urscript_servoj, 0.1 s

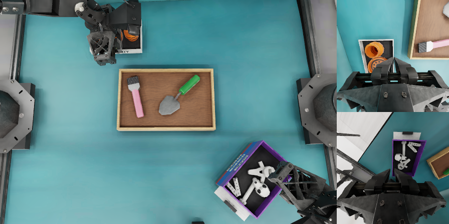R joints 43 -9 32 1 66 -2, -202 -261 139, -1 0 -100, 70 72 -1, 13. L joints 34 11 30 -14 38 43, 188 134 42, -1 -25 -97, -100 -2 2, 3. Camera -128 -3 673, 20 0 -98, -2 -100 0
servoj([0.7585, -0.1535, 0.5640, 0.0109, 1.1505, -0.0273]) # right
rq_move(204) # right
servoj([0.5913, 0.1931, 0.5261, -0.2453, 0.6676, 0.7537]) # left
rq_move(244) # left

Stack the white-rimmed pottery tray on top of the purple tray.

rq_move(209) # right
servoj([0.5310, 0.2212, 0.4186, -0.2079, 0.7125, 0.6798]) # left
rq_move(255) # left
